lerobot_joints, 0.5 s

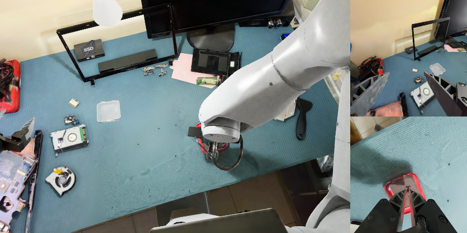R joints 23 -81 -66 -120 18 12 23, 250 -101 34, 0 0 -100, 31 95 0, 3. L joints 138 -43 -134 -112 -39 27 -37, 360 401 177, 76 -30 -57, -38 -92 -3, 78. Camera 110 29 824, 29 -4 -96, -15 -99 0
{"right_j1.pos": 23.0, "right_j2.pos": -80.6, "right_j3.pos": -66.0, "right_j4.pos": -119.8, "right_j5.pos": 18.0, "right_j6.pos": 12.4, "right_j7.pos": 23.0, "right_grip.pos": 4, "left_j1.pos": 138.4, "left_j2.pos": -42.8, "left_j3.pos": -133.6, "left_j4.pos": -112.0, "left_j5.pos": -38.8, "left_j6.pos": 26.9, "left_j7.pos": -36.6, "left_grip.pos": 100}

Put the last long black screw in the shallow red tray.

{"right_j1.pos": 21.7, "right_j2.pos": -79.4, "right_j3.pos": -68.9, "right_j4.pos": -119.0, "right_j5.pos": 15.7, "right_j6.pos": 11.7, "right_j7.pos": 21.2, "right_grip.pos": 0, "left_j1.pos": 138.4, "left_j2.pos": -42.8, "left_j3.pos": -133.6, "left_j4.pos": -112.0, "left_j5.pos": -38.8, "left_j6.pos": 26.9, "left_j7.pos": -36.6, "left_grip.pos": 100}
